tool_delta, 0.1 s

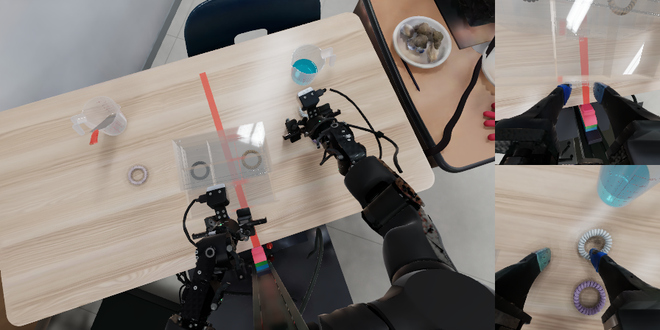R 147 749 304, -27 77 58, 90 -2 44, 60. L -30 685 20, 12 93 34, 96 -20 21, 34. Camera 768, 0 98 21, 100 0 0

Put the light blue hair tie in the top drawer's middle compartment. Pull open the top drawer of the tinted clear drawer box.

R486494493507492492477 L482501494499498500518
